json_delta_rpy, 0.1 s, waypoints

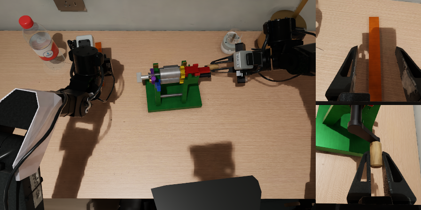R 429 -146 95, 23 86 -46, 90 -2 43, 15. L 526 200 55, 85 2 -53, 3 -100 0, 49. Camera 100 56 683, 37 -4 -93, -12 -99 0

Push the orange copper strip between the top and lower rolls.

{"right": {"position": {"x": 0.3, "y": -0.7, "z": 0.1}, "rotation": {"roll": 0.2, "pitch": 0.3, "yaw": 0.2}, "grip": 0.11}, "left": {"position": {"x": 16.1, "y": 0.1, "z": -34.0}, "rotation": {"roll": 0.0, "pitch": -0.2, "yaw": 0.1}, "grip": 0.34}}
